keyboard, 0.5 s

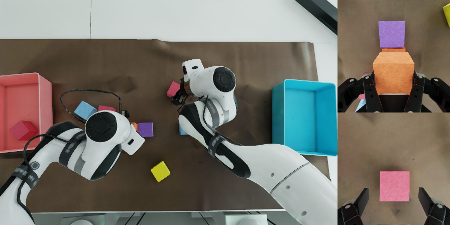R 62 805 208, -31 94 15, 46 0 89, 87. L -141 767 25, 0 100 0, 4 0 -100, 61. Camera 899, 3 99 13, 100 -3 0

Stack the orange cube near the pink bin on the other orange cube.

R> f2 L> f1 x40
